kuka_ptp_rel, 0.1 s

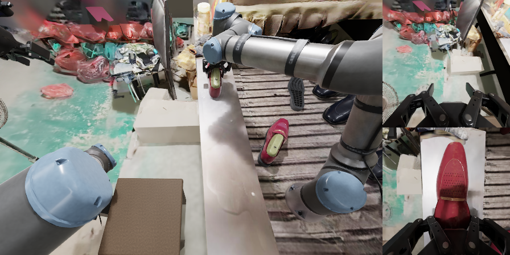R joints -46 -114 -82 -71 88 42, 577 -120 185, 7 1 -100, 3 -100 0, 71. L joints -45 -52 -110 -86 70 41, 370 524 414, 47 0 -88, -1 -100 0, 87. Camera -121 -19 752, 55 3 -83, 2 -100 -2

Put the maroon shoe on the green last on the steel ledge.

R: PTP_REL {A1 0.00, A2 0.08, A3 -0.10, A4 0.08, A5 -0.01, A6 0.00}
R: GRIP(37.4)
